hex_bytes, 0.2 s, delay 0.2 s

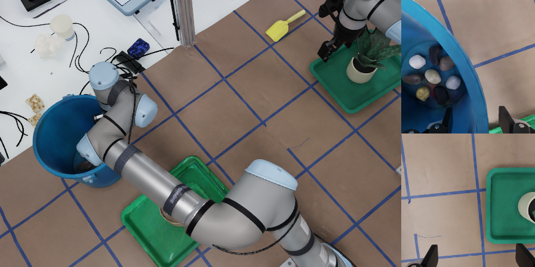R 374 1130 726, -1 100 3, 84 -1 53, 88. L -313 1218 529, -9 100 -2, 95 9 30, 56. Camera 1454, -4 93 38, 100 4 0

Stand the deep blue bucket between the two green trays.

800800800800800800000800800800800800800D75
